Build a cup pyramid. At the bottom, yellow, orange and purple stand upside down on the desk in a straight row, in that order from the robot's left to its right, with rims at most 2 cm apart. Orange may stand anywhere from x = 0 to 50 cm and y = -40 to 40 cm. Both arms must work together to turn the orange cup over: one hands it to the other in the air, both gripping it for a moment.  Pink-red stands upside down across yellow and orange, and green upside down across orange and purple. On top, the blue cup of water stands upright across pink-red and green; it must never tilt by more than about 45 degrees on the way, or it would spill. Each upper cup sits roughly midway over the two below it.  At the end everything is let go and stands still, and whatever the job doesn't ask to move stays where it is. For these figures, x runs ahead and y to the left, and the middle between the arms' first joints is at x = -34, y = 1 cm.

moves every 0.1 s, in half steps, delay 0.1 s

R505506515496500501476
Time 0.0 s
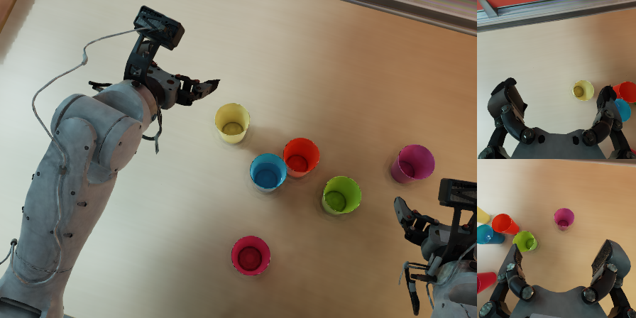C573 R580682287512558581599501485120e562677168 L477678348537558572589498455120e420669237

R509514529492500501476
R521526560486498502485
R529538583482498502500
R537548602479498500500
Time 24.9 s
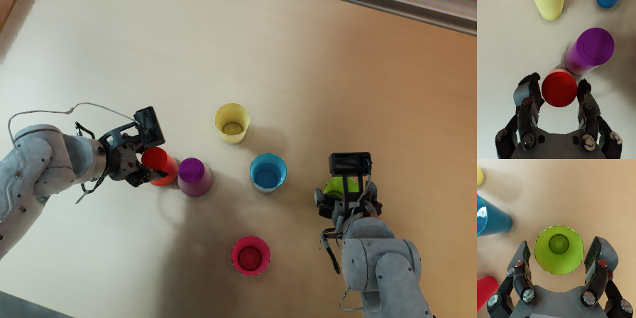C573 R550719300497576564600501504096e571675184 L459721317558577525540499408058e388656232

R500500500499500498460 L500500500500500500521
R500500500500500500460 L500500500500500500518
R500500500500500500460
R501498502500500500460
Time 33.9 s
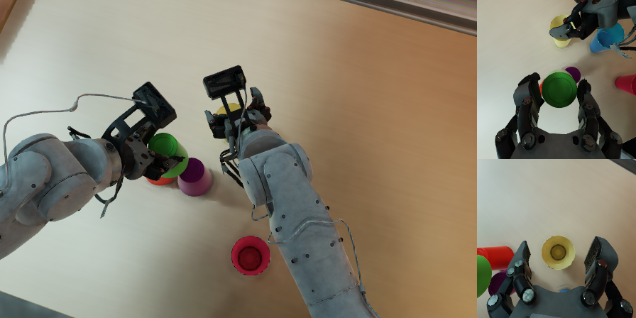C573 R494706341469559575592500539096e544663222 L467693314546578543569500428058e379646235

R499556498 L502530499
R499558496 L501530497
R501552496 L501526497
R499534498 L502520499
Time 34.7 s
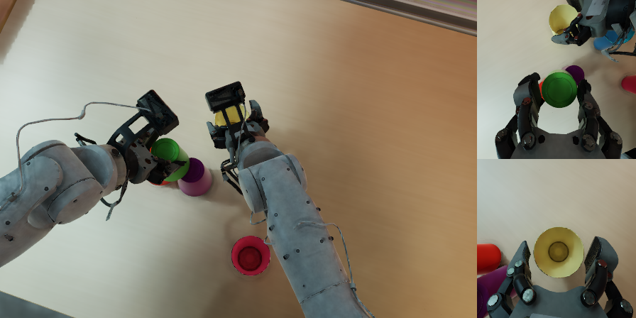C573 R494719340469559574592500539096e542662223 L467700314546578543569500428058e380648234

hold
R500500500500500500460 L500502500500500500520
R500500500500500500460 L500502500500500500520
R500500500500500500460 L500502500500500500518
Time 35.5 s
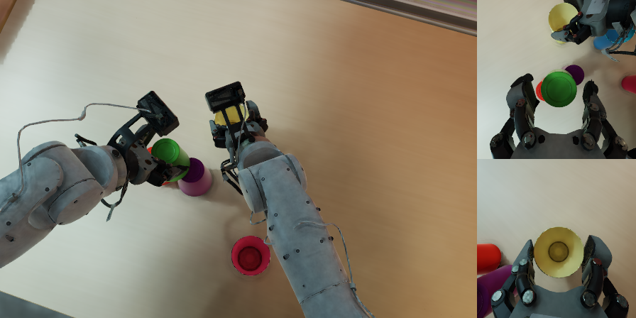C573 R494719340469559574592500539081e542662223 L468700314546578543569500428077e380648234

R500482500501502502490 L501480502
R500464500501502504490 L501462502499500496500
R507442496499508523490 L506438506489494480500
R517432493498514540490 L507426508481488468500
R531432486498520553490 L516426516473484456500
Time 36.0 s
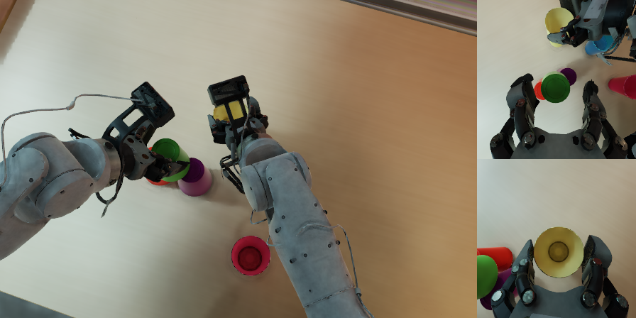C573 R494708340464554576593514534081e544665218 L469690314554575539570485431077e380648234

R539436477497522562490 L525430519468484447500
R551442469496524566490 L532438528465482444500
R557446467496524566490 L536442533465480444500
R559448467495524564490 L541454535463480445500
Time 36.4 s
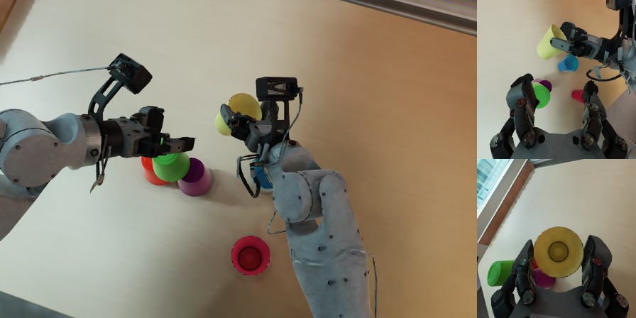C573 R502694335455537581581556520081e544672207 L477677317577557530563442448077e386653234

R561448466497524564490 L544464534463480443500
R561448466497524564490 L547476535462480441500e577556492
R560450464495522564490 L549484535462480439500e584556488
R560448464495522564490 L552494532462480441500
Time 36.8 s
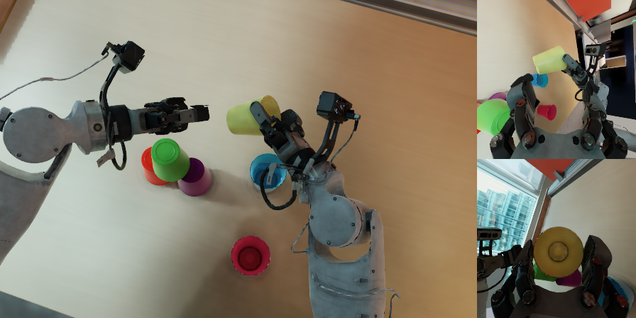C573 R514682329455518588549587507081e540676196 L487671323591528529536410475077e399663233

R560448464497524562490e469508449 L555502529463480443500
R553456468497520556490e478504457 L558506517470486453500
R545464471498516547490 L559506508476490464500
R536474480498514534490 L552502500487494479500
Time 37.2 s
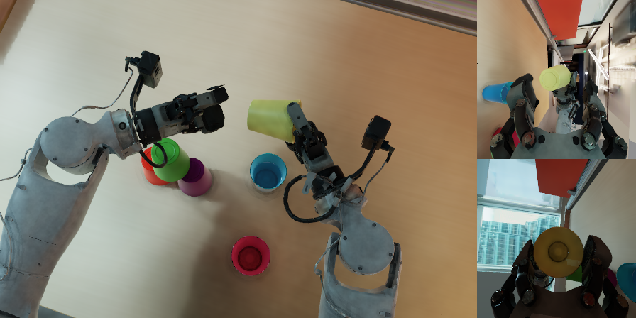C573 R524672323464503593511599501081e534677188 L499671327593504536505400499077e413670230

R527480485498510526490 L544500494493498490500
R516490491498504513490e508504487 L522498497
R507496496e516506491 L508500499
hold
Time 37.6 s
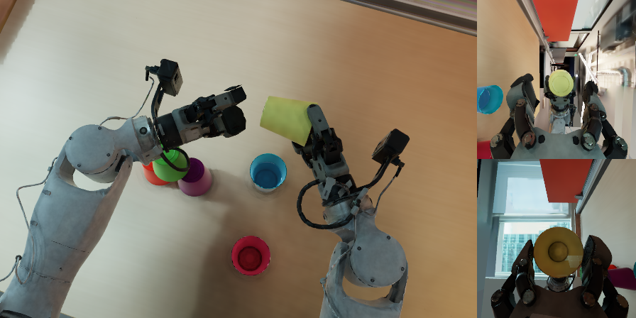C573 R528670321468500595500600500081e531677185 L504671326593501537500400502077e418671229

hold
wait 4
L510498499
L518498496
L536496488
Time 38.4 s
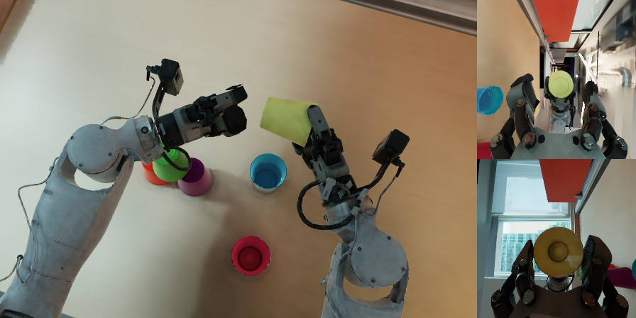C573 R528670321467500595500600500081e532677185 L506672326593501537501400502077e419672229

L548494485
L549494482
L541494485
L528496489
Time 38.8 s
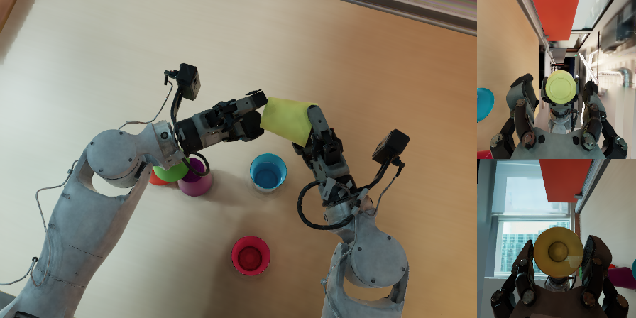C573 R528670321467500595500600500081e532677185 L514671324593502537501400502077e423672228

L521496493
L510498497
L504498499
hold
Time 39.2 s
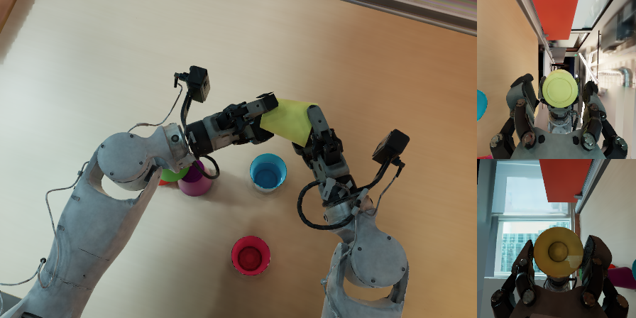C573 R528670321467500595500600500081e532677185 L517671323593501537500400502077e424672228

hold
L500500500500500500460
L500500500500500500460
L500500500500500500460
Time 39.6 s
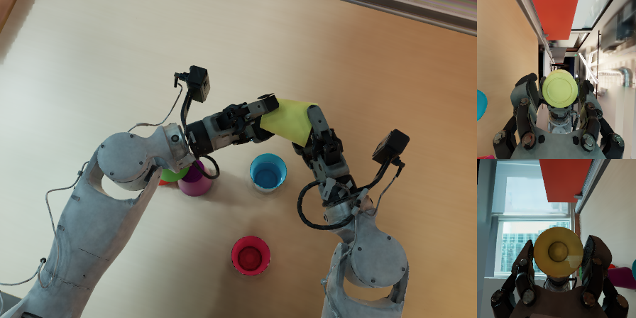C573 R528670321467500595500600500081e532677185 L517671323593501537500400502058e424672228

L500500500500500500460
L500500500500500500460
L500500500500500500460
hold
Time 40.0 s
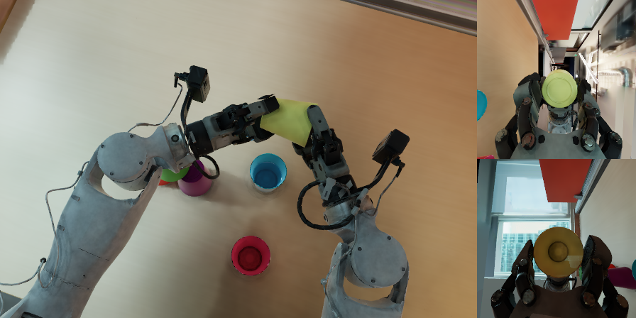C573 R528670321467500595500600500081e532677185 L517671323593501537500400502058e424672228

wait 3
R500500500500500500516
R500500500500500500516
R500500500500500500514
hold
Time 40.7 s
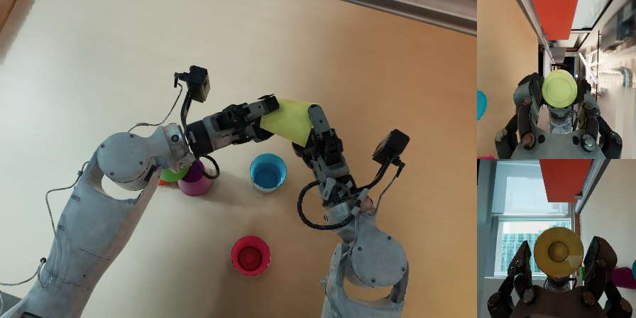C573 R528670321467500595500600500096e533677185 L517671323593501537500400502058e424672228

hold
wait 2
R513502494501498497500 L484500503503500503490
R528502489502496493500 L467500508506502506490
R536506480505486477500 L439500513517508520490
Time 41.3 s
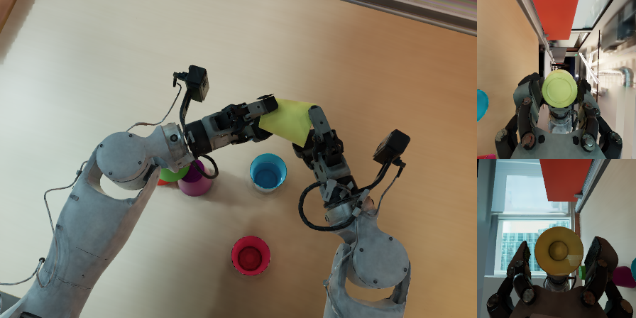C573 R529670320466500594502600500096e536678185 L514671323593502536503400500058e421671230

R531508473507476462500 L423500516525514532490
R513516462509468449500 L403494518532516540490
R494520454511464442500 L392494516535518543490
R474528445511462442500 L382496512535518543490
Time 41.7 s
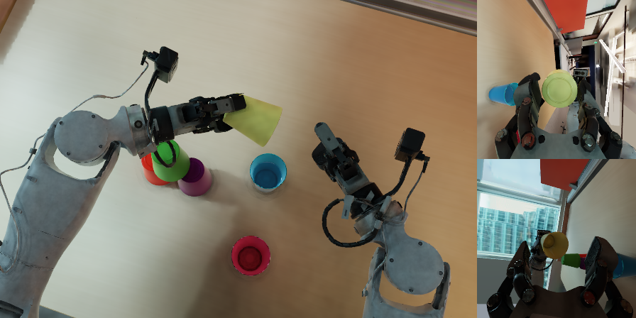C573 R531673312447509585533594511096e550679183 L496672326594521527527406479058e407666235

R467530441511462444500 L382496511534518542490
R462532439510462444500 L385496507535518543490
R459532438510464446500 L386496505535518545490e436454510
R457530436510464446500 L391496501535520545490e440452504
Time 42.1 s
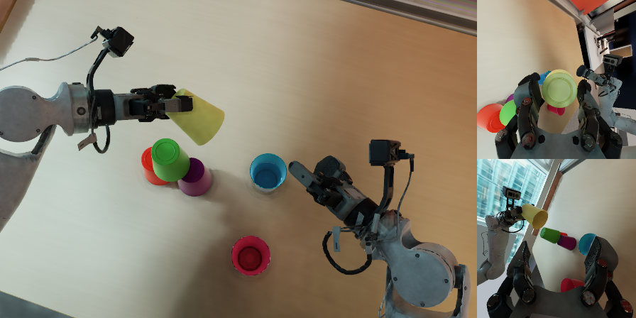C573 R524680300434527570562572530096e564677180 L472673327587543523549427453058e392656239

R454532435508464447500 L396500497536520547490
R454532435510464446500 L403506491537522551490
R454532435511464448500 L411512484538522553490
R454534435509462449500 L422540481537522551490
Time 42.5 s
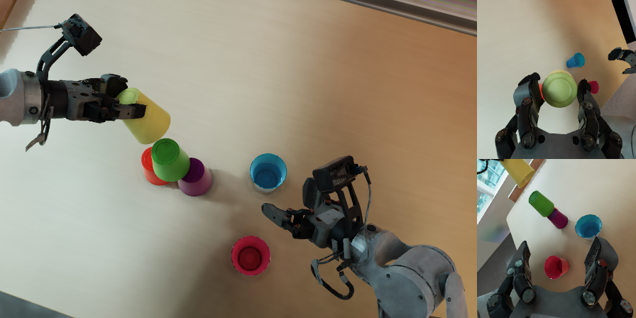C573 R515687286433549555574543552096e572675178 L452674327571566526560463429058e381648237

R454534435509462449500 L433564480536522547490
R455538439511464450500 L451604478524518536490
R456542441510466453500 L466628479517512526490
R463546449506472460500 L484634482507506515490
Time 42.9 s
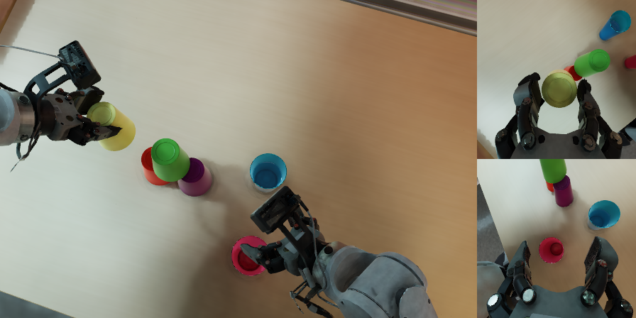C573 R507696274442569543568512572096e576673180 L440691325554576535557497418058e377646231

R468546460505478469500 L495624483502504506490
R481542474503486482500 L499594490
R489536487502492493500 L499572490
R499522496 L499536496
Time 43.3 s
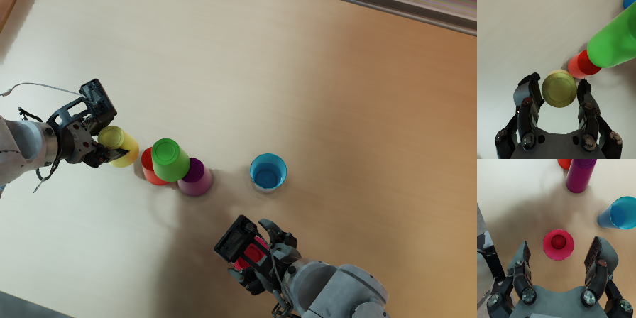C573 R503703269448576540561500579096e576673181 L439711323553578535555500417058e381651227

R501512496e507496502 L501512497
R499504498e508496504
hold
hold
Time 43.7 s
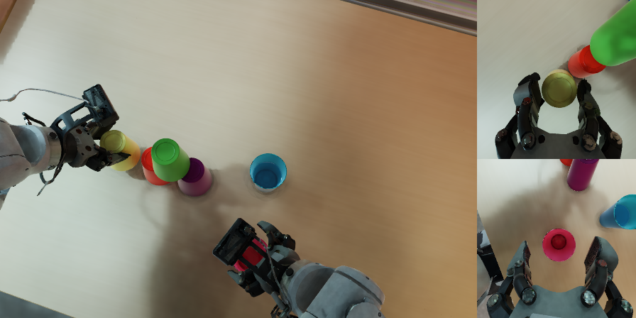C573 R502705268449576539561500580096e577673181 L439713323553578535555499417058e382652227

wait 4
R501510502 L500504500
R501522502 L501510502
R501542497 L498522501
R501556496 L498530501
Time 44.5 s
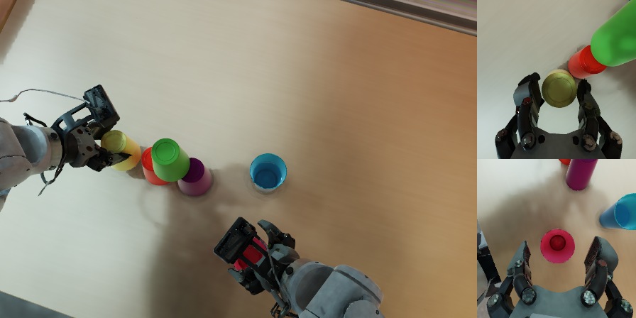C573 R503708269448576540561500579096e577673180 L439715324553577535555500417058e382653227

R500556494 L499530498
R500550494 L499526498e498496507
R498534494 L500518500e494492508
R499524496 L496514499
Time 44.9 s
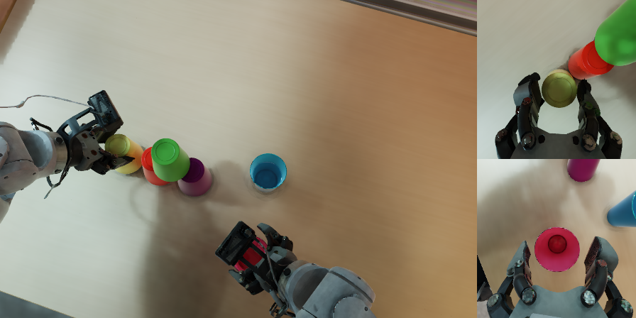C573 R503718269449576540561500579096e577673179 L440720323553577534555499416058e383653228

R497512499 L496506501
R497506497 L496502501
R497500497
R497500497
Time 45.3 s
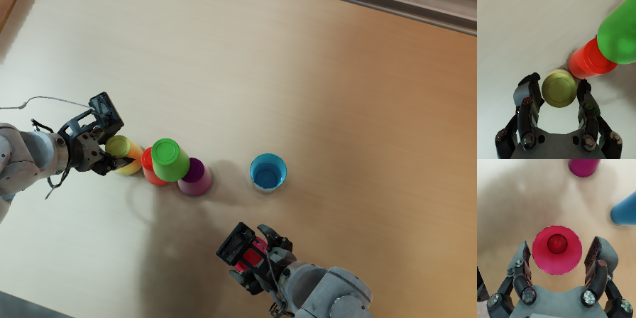C573 R503719268449576539561500579096e577673178 L440720323553577535555499417058e383653228

hold
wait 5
R500500500500500500460 L500500500501500502520
R500500500500500500460 L500500500501500502520
R500500500500500500460 L502500499500500500518
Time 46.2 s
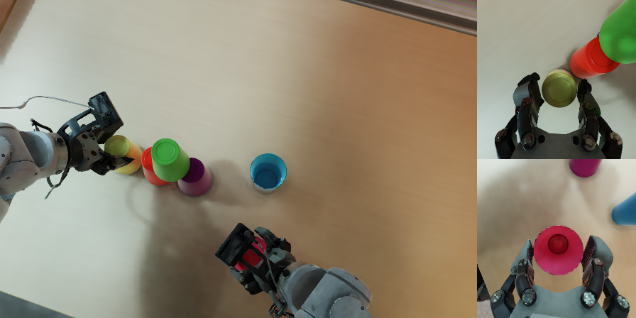C573 R503719268449576539561500579083e576673178 L439720323552578535555500417066e383653228

R500500500499500498460 L500500500500500500505
R500500500500500500460
R500500500500500500460
hold
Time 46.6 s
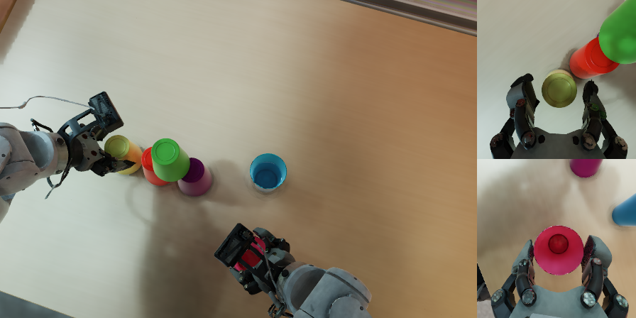C573 R502719268449576539561500579081e576673178 L439720323552578535555500417077e383653228

R503486501498502501490 L500482500
R503470501 L500462500
R506446511497510516490 L504428501493496490500
R507434517495518529490 L508410499486492481500
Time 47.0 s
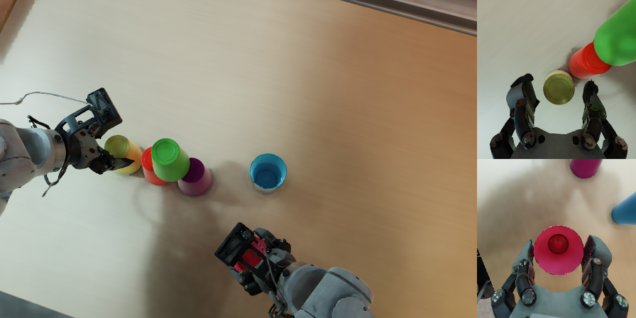C573 R502714268446575538563505578081e576673178 L440713323555577532556495417077e381651229

R522438529489526539490 L525404505480486471500
R529442537484530549490 L542408506473482460500
R541450550485534551490 L559416506470482457500
R545454555484534549490 L566424510470482459500
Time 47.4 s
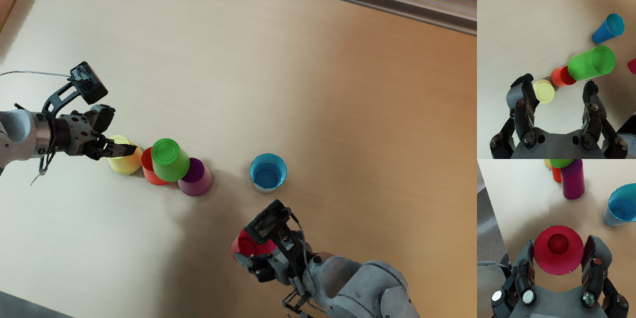C573 R506701275432558544570534563081e576673176 L449695323570567526560465428077e381650231

R545456557484532549490 L580436508470482457500
R547456561484532549490 L586442506468482458500
R547458563484532549490 L592450504467482456500
R547456563484532549490 L594452506469480455500
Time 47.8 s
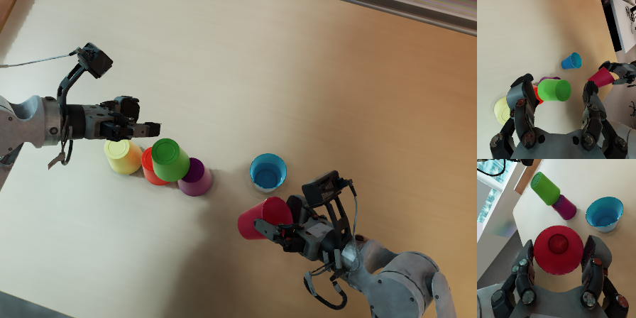C573 R514692285425541553565562544081e573674176 L463684323583551523554436445077e387654234

R548456564484532549490 L596462505467480456500
R549456566484532549490 L598466504466482454500
R550456566486532549490 L600472504466482454500
R550454564486530549490 L600480504466482454500
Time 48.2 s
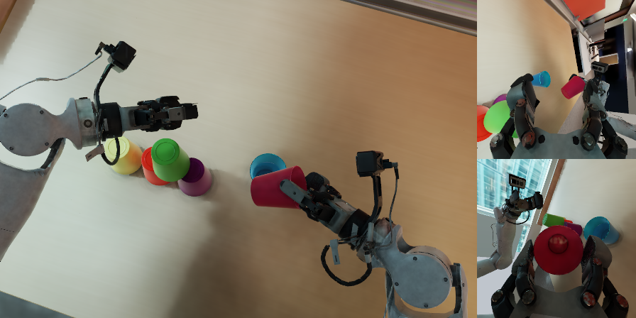C573 R524682299428519567542588521081e566677180 L485675325593526527533409474077e401663233

R547456563486530547490 L602484499469482455500
R547454563486530547490e447508532 L602488499468482460500
R540460554488526542490e448506529 L592492494475488468500
R536464547491522537490 L582496488481492474500
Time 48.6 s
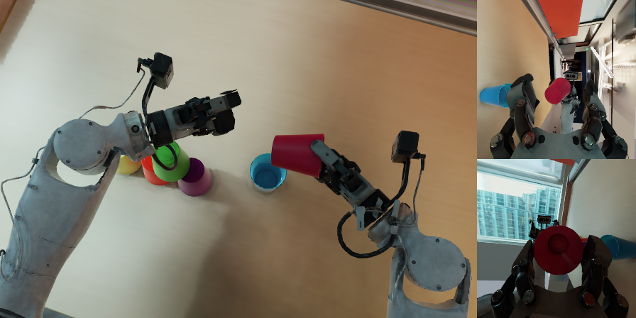C573 R533674311439505579514599505081e558678185 L505672325594506535508400496077e415670230

R528474535494516527490 L562498491489494485500e555514482
R521480527495512518490 L547500489493498492500e542508487
R511490515497508509490 L522500495
R504494507 L506502500
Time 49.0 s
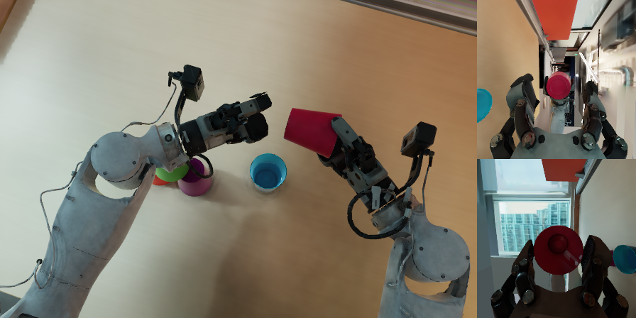C573 R537670316446500584500600500081e553678188 L515671323593501537500400501077e424672227

hold
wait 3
L510500497
L517500495
L534498487
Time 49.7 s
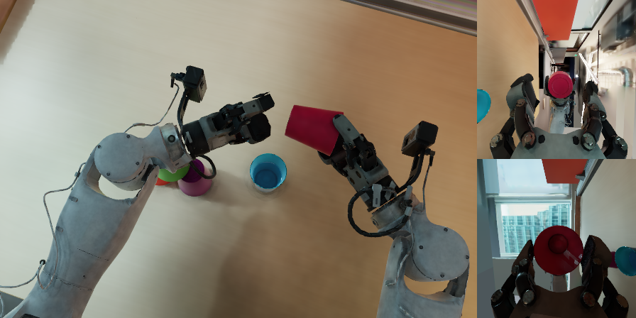C573 R537670317447500585500600500081e552678188 L516672323593501537500400501077e426673227

L546496485
L547494483
L541494485
L528498489
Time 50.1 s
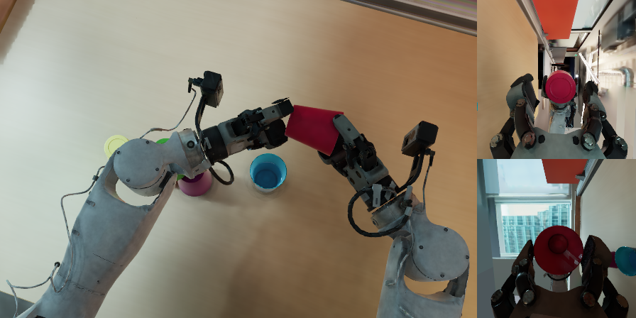C573 R537670317447500585500600500081e552678188 L523671320593501537500400501077e429673227

L521498493
L510498497
L506498498
hold
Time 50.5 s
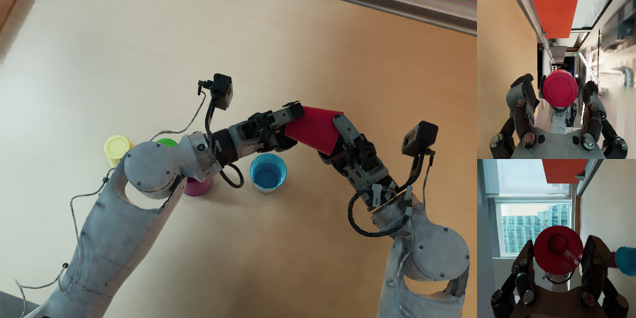C573 R537670317447500585500600500081e552678188 L527671319593501537500400501077e430673226

hold
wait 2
L500500500500500500460
L500500500500500500460
L500500500500500500460
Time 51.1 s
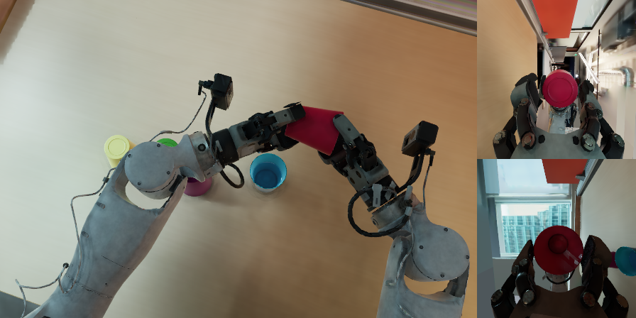C573 R537670317447500585500600500081e552678188 L527671319593501537500400501058e430673226

L500500500500500500460
L500500500500500500460
L500500500500500500460
hold
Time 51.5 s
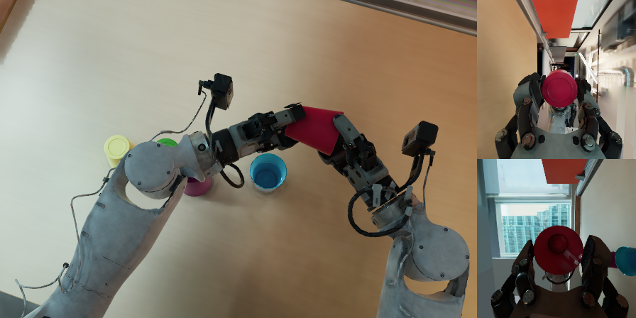C573 R537670317447500585500600500081e552678188 L527671319593501537500400501058e430673226

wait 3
R500498500500498500516
R500498500500498500516
R500500500500500500514
R501504497
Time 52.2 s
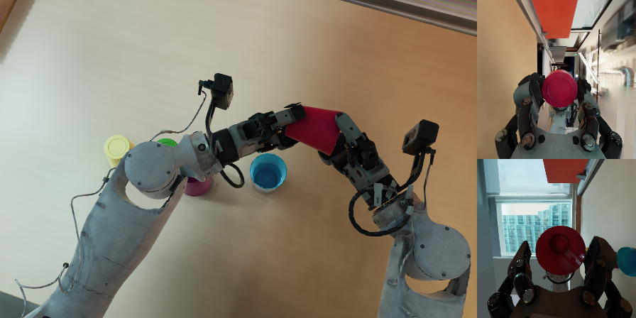C573 R537669317446500584500600500095e552678188 L527671319593501537500400501058e431673226

R499504498
hold
hold
R511502496 L480500504
R521502493499500498500 L461500510
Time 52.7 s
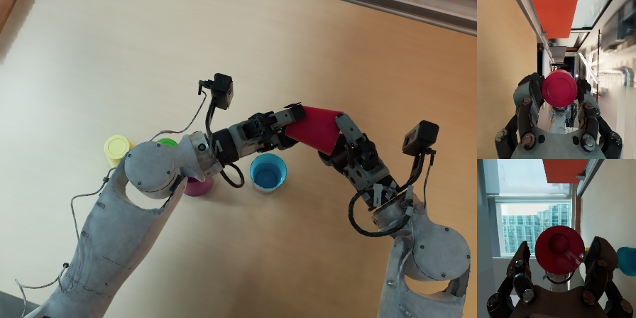C573 R537669316446500584500600500096e553678188 L526671319593500537500400501058e429673227

R530504490499500484500 L421500521504502507490
R532506488499498471500 L395500527510504512490
R515510489501496456500 L376496527519510521490
R495516491501496445500 L376492519528516529490
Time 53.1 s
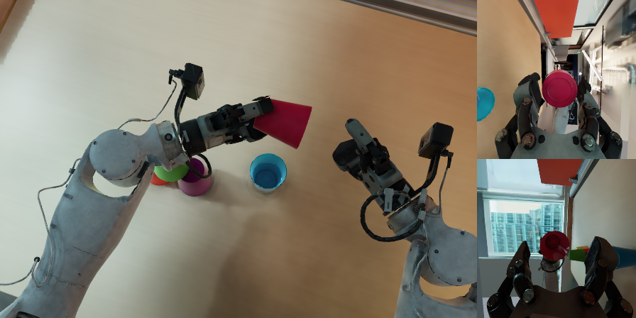C573 R543672314447511584519598499096e559677187 L508672323594506532508400495058e418670230

R475520493501496443500 L377486516535518537490
R463524497501496443500 L385484514537520538490
R453526498501494443500 L394484509541522542490e429458533
R451528497501494445500 L395486506541522544490e434454530
